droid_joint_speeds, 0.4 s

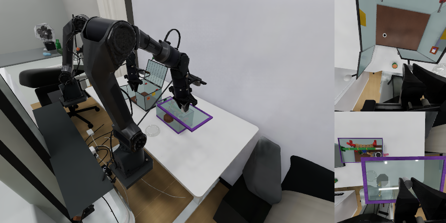R joints 4 81 -47 -3 45 12, 281 -283 254, 24 -2 -97, -7 -100 0, 22. L joints -24 113 -63 3 44 -37, 310 157 149, 1 1 -100, 17 -99 0, 17. Camera -149 -625 653, 55 57 -61, 72 -69 0

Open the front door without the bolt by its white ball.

[0.00, 0.00, 0.00, 0.00, 0.00, 0.00, 1.00, -0.15, -0.13, 0.24, -0.03, -0.12, -0.48, 0.96]
